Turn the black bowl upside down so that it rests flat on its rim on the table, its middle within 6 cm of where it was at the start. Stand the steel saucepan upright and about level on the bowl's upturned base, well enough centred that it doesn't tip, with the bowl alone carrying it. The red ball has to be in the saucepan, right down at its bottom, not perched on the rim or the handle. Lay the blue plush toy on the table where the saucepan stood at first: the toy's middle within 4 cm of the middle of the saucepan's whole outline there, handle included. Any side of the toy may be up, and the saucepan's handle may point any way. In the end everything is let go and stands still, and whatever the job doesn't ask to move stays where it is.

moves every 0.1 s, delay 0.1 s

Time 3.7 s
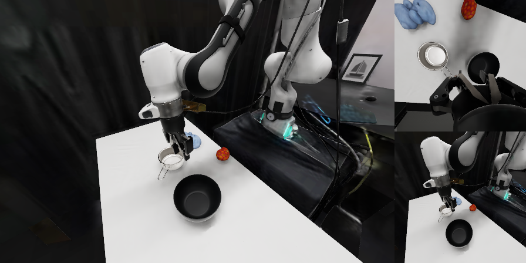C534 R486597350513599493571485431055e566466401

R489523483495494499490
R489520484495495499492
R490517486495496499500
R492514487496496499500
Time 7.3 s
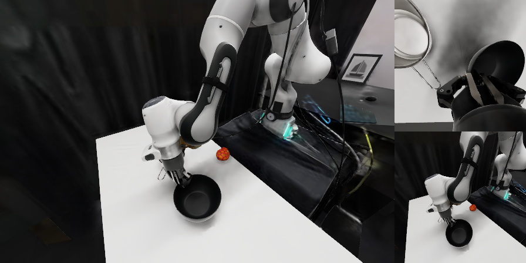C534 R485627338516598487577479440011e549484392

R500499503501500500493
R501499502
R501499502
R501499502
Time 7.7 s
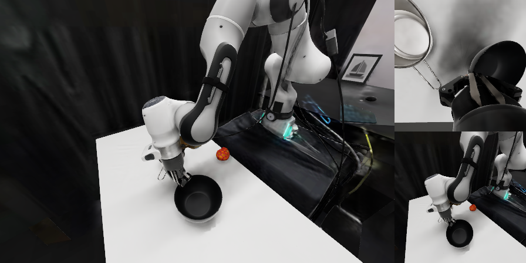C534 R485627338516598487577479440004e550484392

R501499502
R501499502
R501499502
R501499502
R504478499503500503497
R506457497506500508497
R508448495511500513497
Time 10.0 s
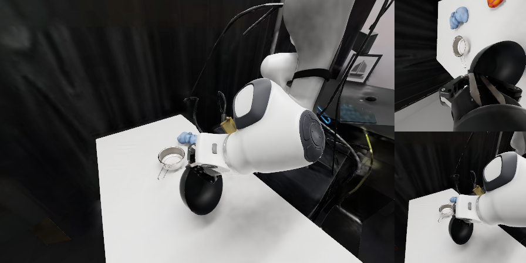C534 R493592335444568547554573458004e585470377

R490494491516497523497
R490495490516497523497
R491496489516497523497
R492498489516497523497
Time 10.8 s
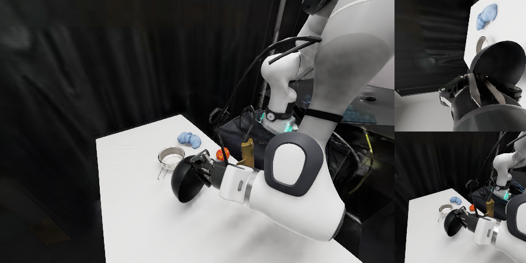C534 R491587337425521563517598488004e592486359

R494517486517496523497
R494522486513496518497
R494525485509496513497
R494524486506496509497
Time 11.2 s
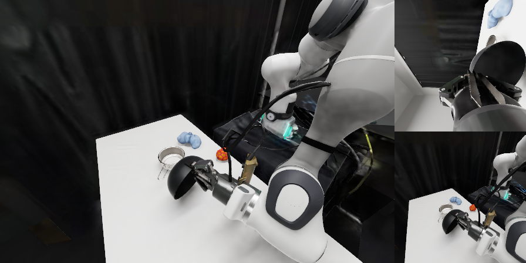C534 R491590337423496564498600503004e595500350

R494520488504497506497
R495518489502497504497
R496517491502497503497
R497518492501497503497
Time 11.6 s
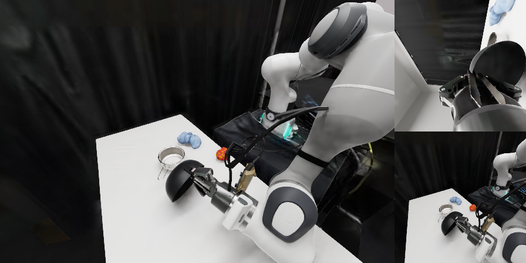C534 R490594335423489563492599507004e595509347

R498519494501498503497
R498518494501498502497
R498516495
R498515495
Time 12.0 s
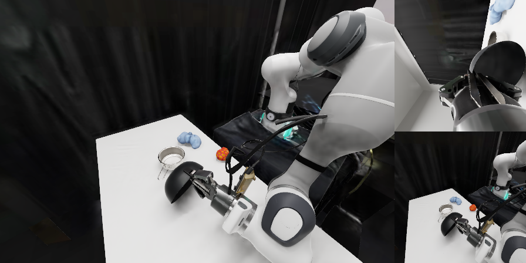C534 R490595335423486562489599509004e595512346

R498515496
R498515496
R499515496
R498515496
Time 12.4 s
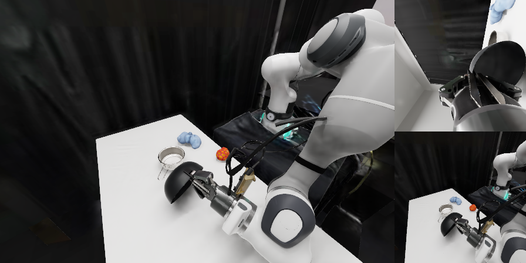C534 R490595335423485562488599509004e595513345

R498515497
R499515498
R499514498499498498497
R501517497499498497514
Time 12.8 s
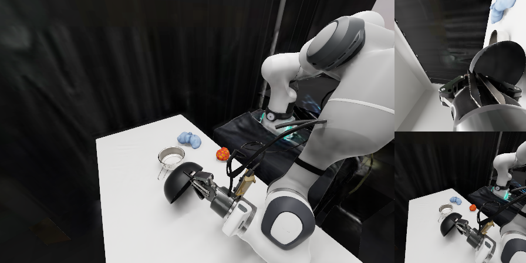C534 R490596334423483562487599510004e595515345

R503520495498498497505
R509521491498498497508
R512518488
R517520486498499497507
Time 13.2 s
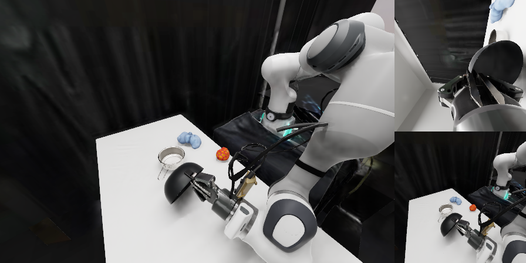C534 R491597332422483561486599510011e596516345

R522518485499500497500
R525515484499501497508
R527510484499502498505
R523507488495502492517
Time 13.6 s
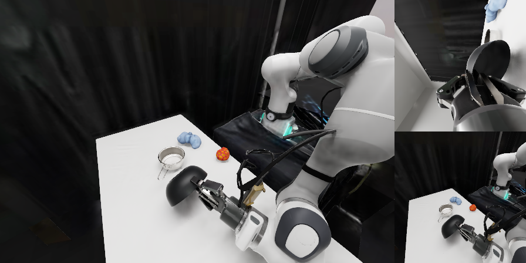C534 R496601327421485559488599509019e597518344

R517506492490502486513
R512504496487502480524
R508502499484502476516
R508503503483502473529
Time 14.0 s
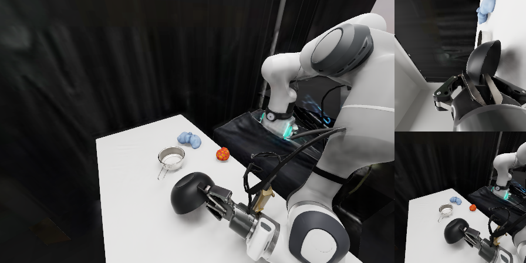C534 R501604323420496560496600501038e598515345

R510506506482502472523
R512513507482501472529
R514518507482501472521
R518526506485500475519
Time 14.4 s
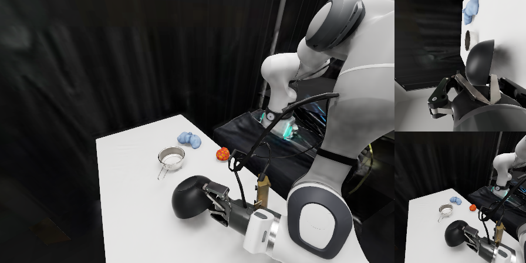C534 R500607321423524559517597483069e593502350

R521532504487500477511
R523537501492500483500
R524539499495499488500
R521535498498499492500
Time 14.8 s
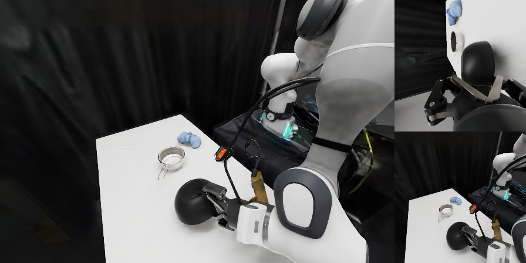C534 R503616320429544555533590471084e589497353

R518531498499499495500
R517522496499500496500
R516513492499501497500
R518507487497501496500
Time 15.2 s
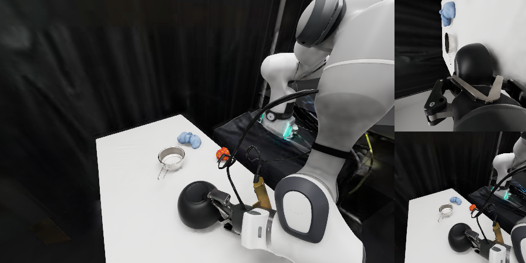C534 R507623320430546554537589472084e588500352

R520503485497501496500
R520501486497501496500
R517500491498501496500
R515500494498500496500
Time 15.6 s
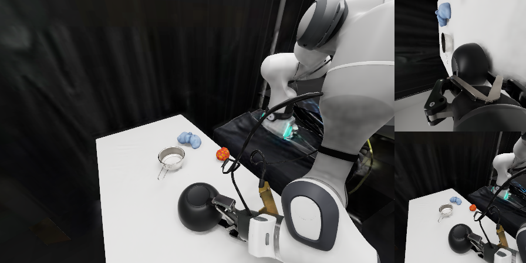C534 R511625316431549553539587469084e589501351

R514500495498500496500
R514499495498500495500
R515499494497501495500
R516499494497501494500
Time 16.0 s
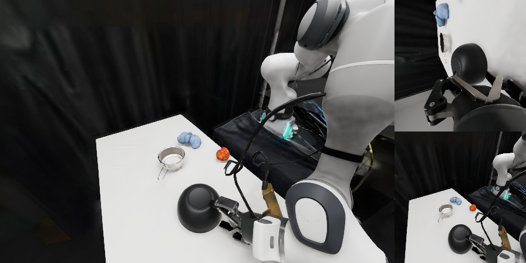C534 R513625315432551552540586468084e589501351

R515499494497500494500
R513498496498500495500
R511498498499500495500
R509498500499500495500
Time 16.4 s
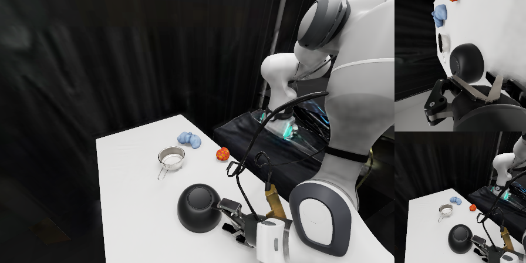C534 R514626313433553552541585467084e590500351

R508498500499500495500
R508498500499500495500
R508498500499499496500
R507498501500499496500
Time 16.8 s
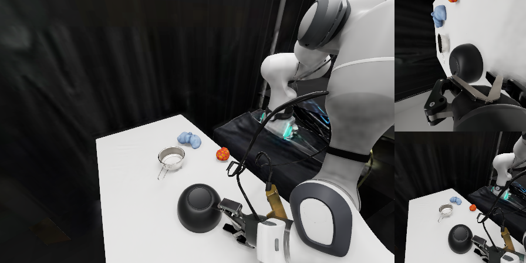C534 R515626312433554552541584466084e590500351

R506499503500499497500
R504500504
R502500504
R501501503
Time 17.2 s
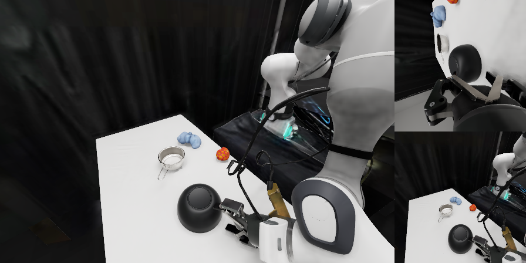C534 R517625312434556551544583466084e590498352

hold
hold
hold
hold
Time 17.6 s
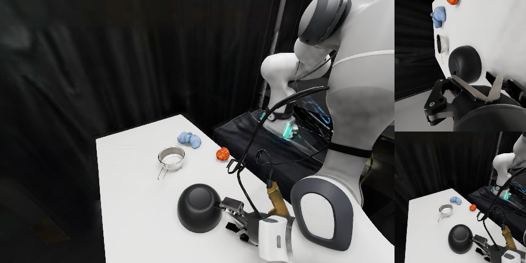C534 R517625313435556551545583466084e590497353

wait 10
R499479499497500496500
R499458500494500493500
R498449518490500487500
R498448539488501483500
R501464556489501483500
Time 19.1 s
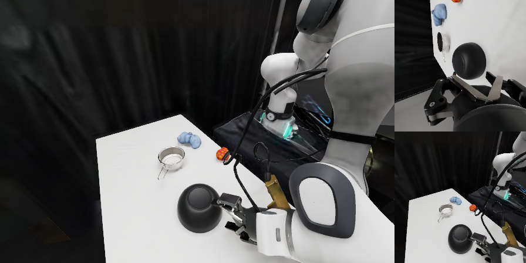C534 R514617312438562547549578461084e588490358

R504480564490500484500
R508493562492500486500
R507500559493499488500
R502502556493499490500
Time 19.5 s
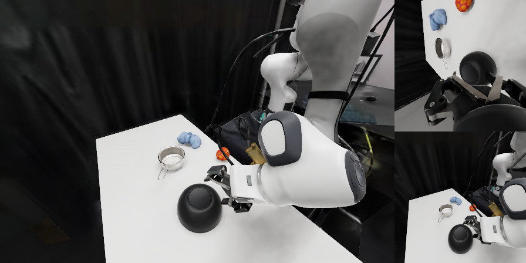C534 R512610327449576541559565452084e584474373

R498501553493498491500
R491500551493498491492
R486499550493498490492
R484499547493498491494
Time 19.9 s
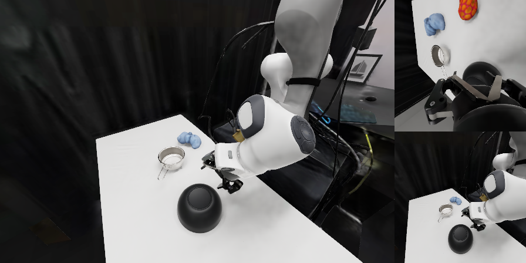C534 R510612341457583535565555447079e581468382

R479499544493498491491
R476500541493498491491
R474500537494498491494
R472501534493499491489
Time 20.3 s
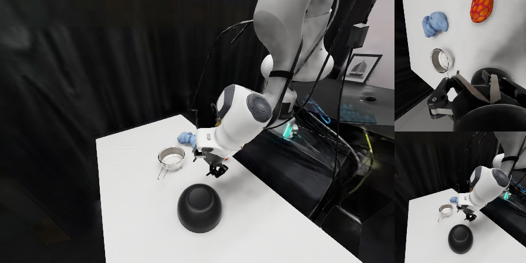C534 R502613353464589528570545444067e577466390

R471502531493499491489
R472502528494499491489
R480502521496499493500
R483503516497499494489
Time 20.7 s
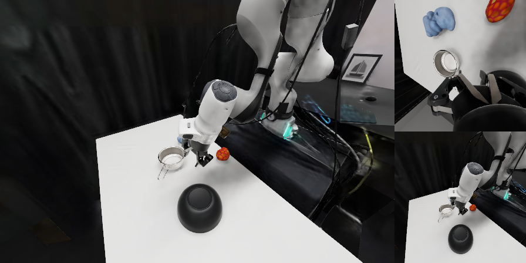C534 R492613363472594521573535442056e572466395

R485504510497499495489
R485505507497500495492
R484505507497500496500
R485506506498500496500
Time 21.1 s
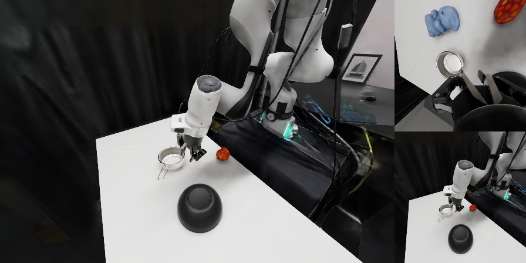C534 R488612367477596518575530441045e570466397

R487507505499499497500
R489507504499499497500
R490507503
R490507503499500497500
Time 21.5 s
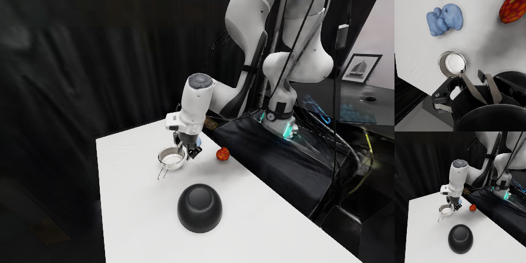C534 R485613369479596516576527441045e568466398

R490506503
R492506502
R494506501
R497506500
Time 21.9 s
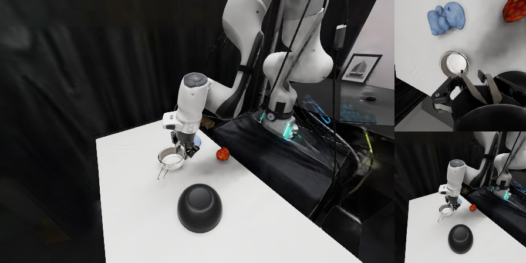C534 R483613371480597515576525440045e566467399

R498506499
R498505499
R498505499
R498505499
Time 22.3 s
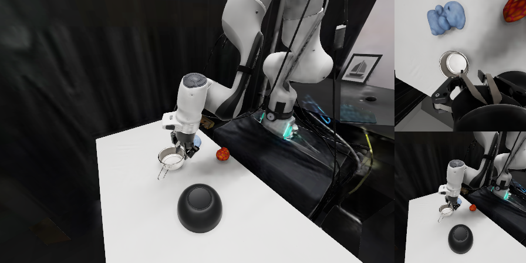C534 R483613370480597515576525440045e566467398

R498504500
R499502500
hold
hold
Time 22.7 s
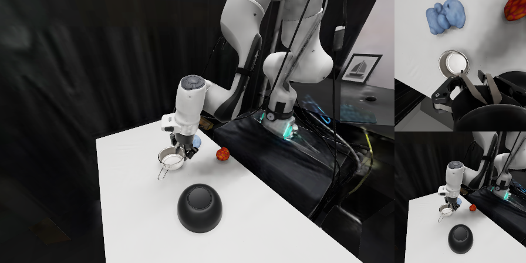C534 R482615370481597515576524440045e565468398

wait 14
R498513504
R496527508
R493538509
R490545509
R486543506
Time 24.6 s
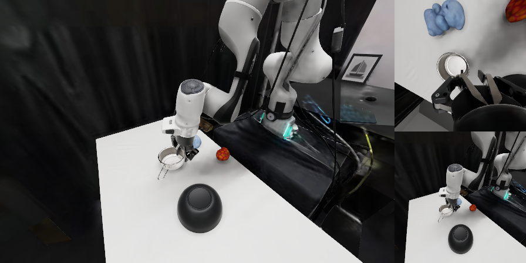C534 R483619372483597517577524440045e563470396

R484538503
R485526500498499503500
R487516499498499503500
R489510499498499503500
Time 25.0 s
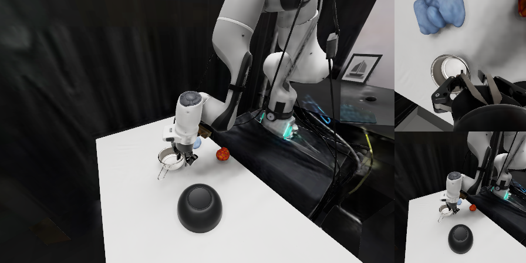C534 R482628374484597516577523440045e557475394

R490506499499500503500
R491506498499499503460
R491506499499499502460
R493506499499500502460
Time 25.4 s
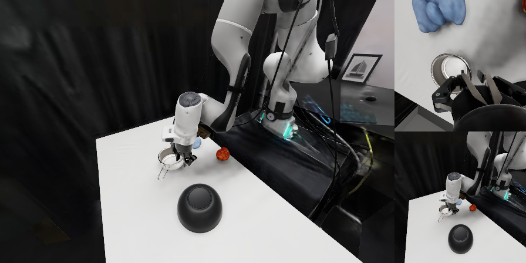C534 R480629374483597515577523440038e557476393

R495505500500500502467
R497504500500500501476
R499501500500500501484
R500500499500500500493
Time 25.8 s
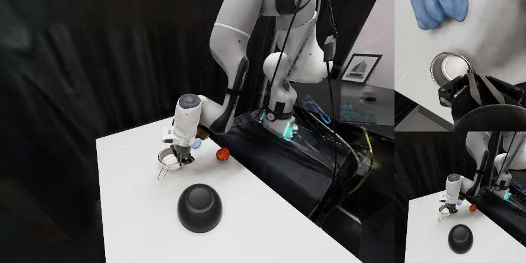C534 R479630374481597515577524440007e555478393

R501499499500500500494
R501499499500500500494
R501499499
R501499500
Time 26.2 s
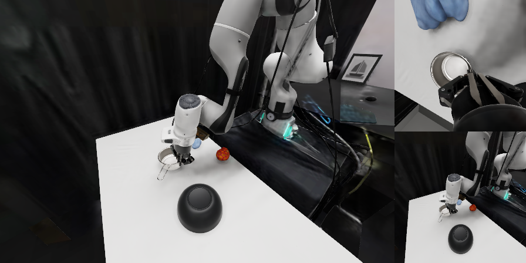C534 R479630374481597515577524440007e556477393

R501499500
R501499500
R502478498
R503456496
R512446481
R525441469
R535452462
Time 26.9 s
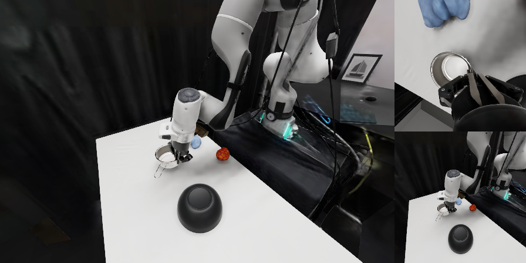C534 R477622370479597514576525441007e559474394

R541465460501501497494
R541476465501502497494
R538483468501502497494
R536485469501502497494
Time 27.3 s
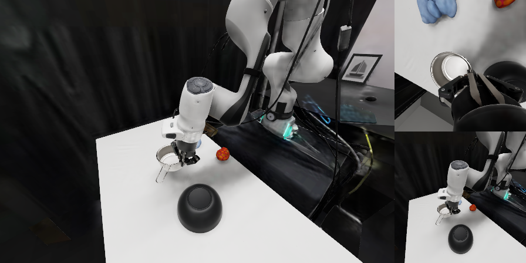C534 R485613356478597514577526441007e567469394

R534485469501502497494
R533484468501502497494
R532482466501502497494
R530482465501502497494
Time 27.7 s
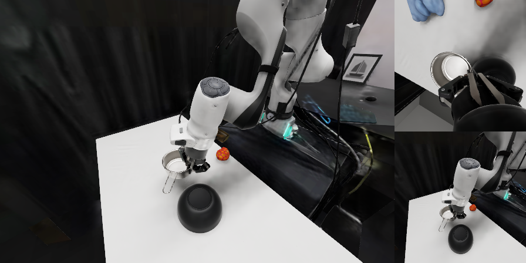C534 R493610345478597514577525441007e571467392

R530482464501502497494
R530483463501502497494
R530484464502502497494
R530487464502502497494
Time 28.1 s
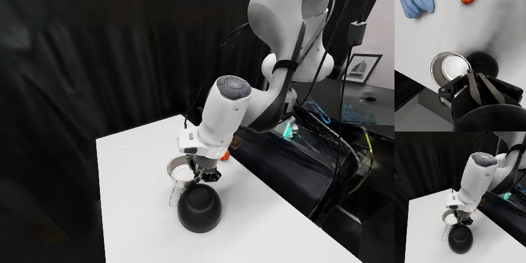C534 R501607333478597513577525441007e574467390

R529490464502502497494
R527493467501502497494
R521497475501502497494
R515507485502502496494
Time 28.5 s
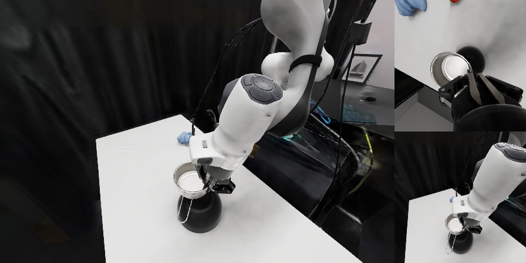C534 R508604321478597513577526441007e576467387

R510514492502503496494
R508518496502503496494
R507518496502502497494
R507515495501502497494
